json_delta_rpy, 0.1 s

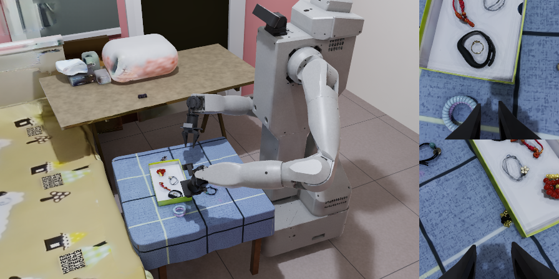R 453 -113 112, 29 52 -80, 87 -49 0, 34. L 551 185 84, 14 -54 -83, -99 -11 -9, 17. Camera 916 1507 1299, -27 -78 -56, -94 33 0

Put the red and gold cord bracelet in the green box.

{"right": {"grip": 0.39}, "left": {"position": {"x": -1.8, "y": 21.2, "z": 7.7}, "rotation": {"roll": -0.9, "pitch": 0.7, "yaw": 1.3}}}
